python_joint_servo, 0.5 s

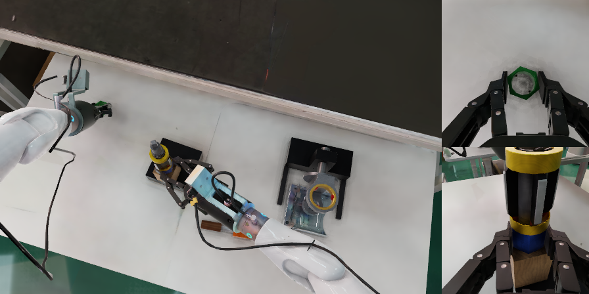R joints 53 -73 -65 60 -32 -23 -29, 456 187 121, 41 87 -27, 91 -42 0, 35. L joints -97 51 121 -50 101 23 -132, 615 430 29, 55 12 -83, 21 -98 0, 37. Camera 232 5 931, 34 7 -94, 20 -98 0
right.servo_j([0.922, -1.275, -1.132, 1.044, -0.555, -0.404, -0.508])
right.gripper.move(0.035)
left.servo_j([-1.699, 0.890, 2.104, -0.880, 1.770, 0.401, -2.295])
left.gripper.move(0.037)

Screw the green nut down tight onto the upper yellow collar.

right.gripper.move(0.000)
left.servo_j([-1.969, 0.738, 1.961, -0.957, 1.340, 0.842, -1.609])
left.gripper.move(0.000)
